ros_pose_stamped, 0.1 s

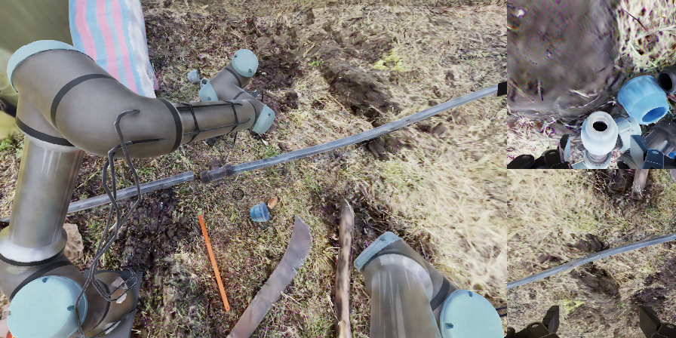R 376 -457 528, 50 0 -87, -2 100 -1, 87. L 720 134 62, 29 29 -91, -71 70 0, 69. Camera 53 3 872, 42 2 -91, 3 -100 0
right_pose: {position: {x: 0.3756, y: -0.4569, z: 0.5280}, orientation: {x: -0.012, y: 0.967, z: -0.002, w: 0.256}}
right_gripper: {position: 0.0869}
left_pose: {position: {x: 0.7202, y: 0.1344, z: 0.0621}, orientation: {x: -0.377, y: 0.902, z: 0.080, w: 0.196}}
left_gripper: {position: 0.0687}

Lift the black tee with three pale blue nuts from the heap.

right_gripper: {position: 0.0876}
left_pose: {position: {x: 0.7278, y: 0.1427, z: 0.0422}, orientation: {x: -0.377, y: 0.901, z: 0.081, w: 0.196}}
left_gripper: {position: 0.0660}
